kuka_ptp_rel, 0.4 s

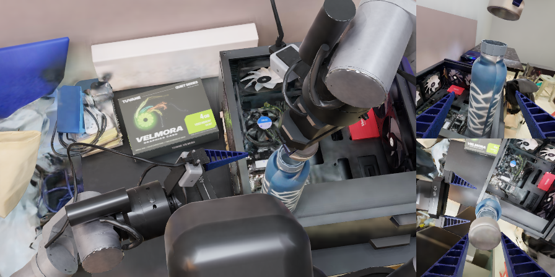R joints 23 -138 -78 -101 -141 97 -58, 272 -171 500, 11 16 -98, 40 -91 -10, 51. L joints -26 38 -28 -139 70 39 97, 273 -106 370, 19 -98 -5, -97 -20 17, 100. Camera -70 30 1332, 41 -7 -91, -16 -99 0

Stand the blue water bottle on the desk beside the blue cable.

R: PTP_REL {A1 -3.53, A2 -4.19, A3 6.15, A4 2.91, A5 -1.81, A6 0.60, A7 -1.56}
R: GRIP(9.8)
L: PTP_REL {A1 0.77, A2 0.60, A3 -1.21, A4 0.35, A5 0.02, A6 -1.73, A7 4.58}
L: GRIP(101.1)
